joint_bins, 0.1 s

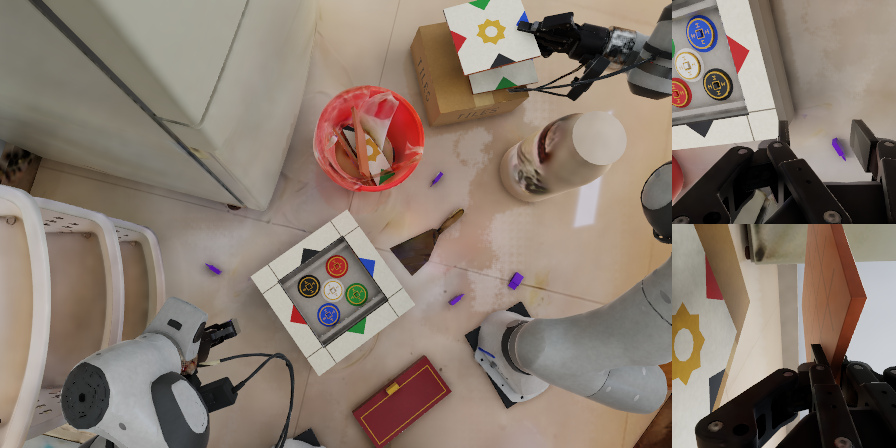R joints -51 39 2 -95 82 96 -41, 624 -632 219, 73 66 -15, 13 8 99, 8. L joints -3 -28 2 -150 -15 119 15, 370 241 257, -4 -24 -97, 13 96 -25, 48. Camera 373 42 1100, 8 -11 -99, -49 -87 5

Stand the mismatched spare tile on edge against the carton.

139 114 128 120 125 149 137 0 128 128 128 128 128 128 128 139
